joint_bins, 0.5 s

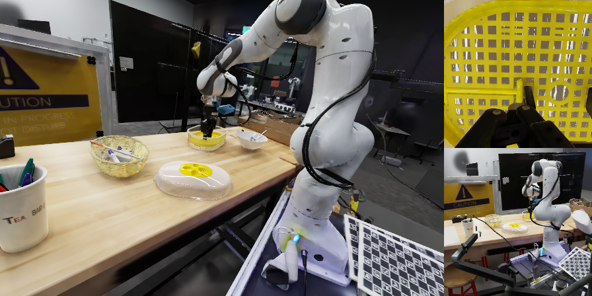R joints -29 15 4 -118 -1 134 -33, 529 -252 32, 1 0 -100, -12 99 0, 51. Camera 47 514 334, 42 -83 -36, -85 -50 16

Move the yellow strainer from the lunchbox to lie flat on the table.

128 131 128 127 128 132 128 150
